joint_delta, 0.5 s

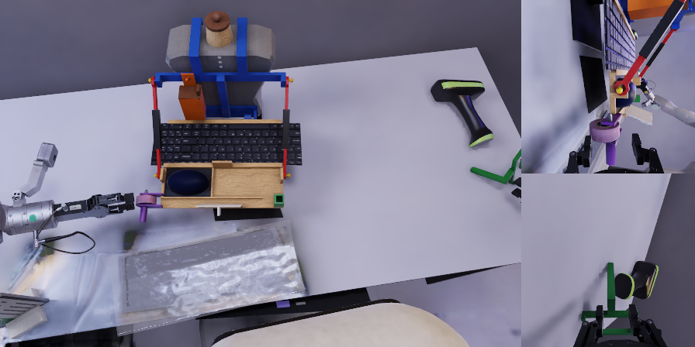R joints 12 89 -89 -57 -24 -27 -63, 275 -627 65, 84 25 -47, 40 28 87, 32. L joints -64 57 97 -52 -90 54 -80, 425 256 114, 6 -95 -30, -7 -30 95, 51. Camera 124 29 848, 38 -9 -92, -22 -98 0

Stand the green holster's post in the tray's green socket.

R524459519527496498543501 L500500500500500500500501
